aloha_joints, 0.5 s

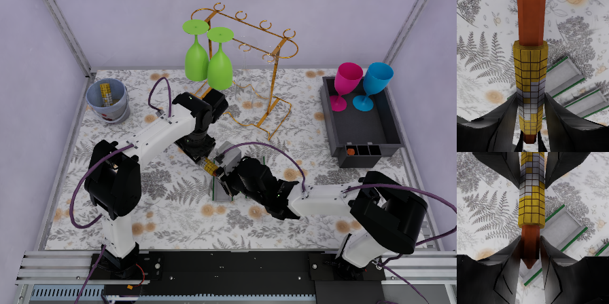R joints 59 89 38 28 9 4, 240 45 102, 60 69 -39, 76 -66 1, 20. L joints -36 107 92 -72 -14 -83, 295 106 107, 18 19 -97, 74 -67 0, 30. Camera -173 11 945, 50 1 -86, 1 -100 -1
[-0.622, 1.876, 1.605, -1.264, -0.243, -1.447, 0.33, 1.030, 1.557, 0.657, 0.492, 0.159, 0.066, 0.22]

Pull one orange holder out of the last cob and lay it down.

[-0.604, 1.879, 1.613, -1.267, -0.307, -1.455, 0.17, 1.044, 1.438, 0.546, 0.485, 0.171, 0.071, 0.00]
